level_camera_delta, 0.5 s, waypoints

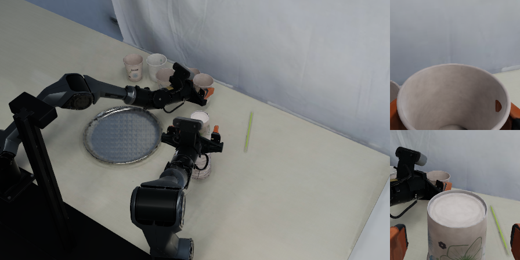R 10 996 955, 23 23 94, 97 -1 -24, 91. L 27 1119 1269, 72 28 64, 66 1 -75, 67. Camera 1215, 0 72 69, 100 0 0

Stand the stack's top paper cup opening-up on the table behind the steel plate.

R508495533503500500479 L501535502500500498496
